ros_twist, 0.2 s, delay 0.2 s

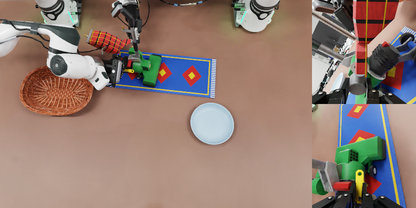R 349 -138 110, -36 52 -77, 85 -15 -50, 14. L 196 -97 111, 96 15 -25, -13 -54 -83, 31. Camera 844 27 1039, -33 -2 -94, -2 100 -2

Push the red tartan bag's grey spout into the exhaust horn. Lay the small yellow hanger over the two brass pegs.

right_twist: {linear: {x: 0.003, y: -0.003, z: 0.006}, angular: {x: 0.02, y: 0.02, z: -0.01}}
right_gripper: {position: 0.000}
left_twist: {linear: {x: 0.000, y: 0.000, z: 0.000}, angular: {x: 0.00, y: 0.00, z: 0.00}}
left_gripper: {position: 0.000}
